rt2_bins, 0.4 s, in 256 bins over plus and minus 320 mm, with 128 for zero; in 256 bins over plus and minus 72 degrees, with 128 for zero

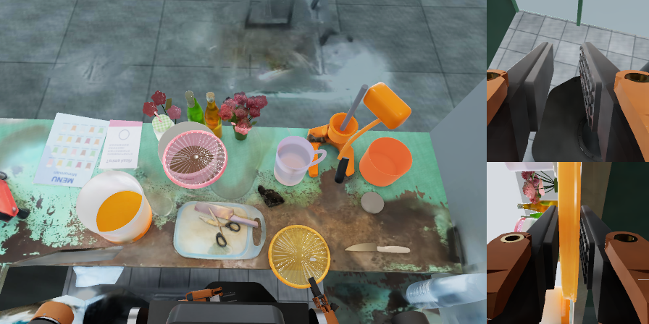R 196 -285 9, 93 38 1, 1 0 -100, 11. L 137 10 -30, 18 -69 -71, -97 -26 1, 18. Camera 57 -14 1291, 44 -1 -90, 2 -100 2

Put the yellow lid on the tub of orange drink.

0 131 134 139 127 128 133 255 128 128 128 128 128 128 190
